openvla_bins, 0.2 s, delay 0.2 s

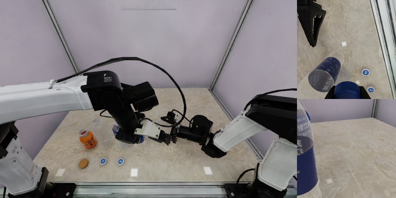R 57 134 545, -91 -16 38, 39 -63 67, 93. L -39 143 412, 20 69 70, -32 72 -62, 29. Camera 574, 0 -76 -65

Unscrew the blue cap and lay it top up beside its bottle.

127 118 134 129 131 132 254 130 151 144 129 158 172 45
